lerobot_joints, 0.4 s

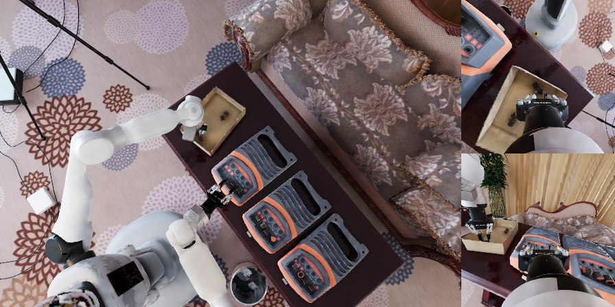R joints 31 70 -69 110 112 -8 72, 585 93 136, 87 23 -43, 32 -94 14, 39. L joints 124 56 -60 -62 -28 -36 67, 588 371 30, -1 1 -100, -71 70 1, 20. Camera 500 -24 1447, 11 16 -98, 84 -55 0
{"right_j1.pos": 31.1, "right_j2.pos": 69.8, "right_j3.pos": -68.8, "right_j4.pos": 110.3, "right_j5.pos": 111.8, "right_j6.pos": -7.6, "right_j7.pos": 72.2, "right_grip.pos": 38, "left_j1.pos": 123.7, "left_j2.pos": 55.7, "left_j3.pos": -59.9, "left_j4.pos": -62.2, "left_j5.pos": -28.3, "left_j6.pos": -35.8, "left_j7.pos": 66.8, "left_grip.pos": 19}

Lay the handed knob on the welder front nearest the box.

{"right_j1.pos": 33.2, "right_j2.pos": 69.9, "right_j3.pos": -76.2, "right_j4.pos": 114.5, "right_j5.pos": 98.3, "right_j6.pos": -6.3, "right_j7.pos": 71.0, "right_grip.pos": 39, "left_j1.pos": 119.2, "left_j2.pos": 56.4, "left_j3.pos": -61.7, "left_j4.pos": -61.6, "left_j5.pos": -38.8, "left_j6.pos": -29.1, "left_j7.pos": 74.2, "left_grip.pos": 9}
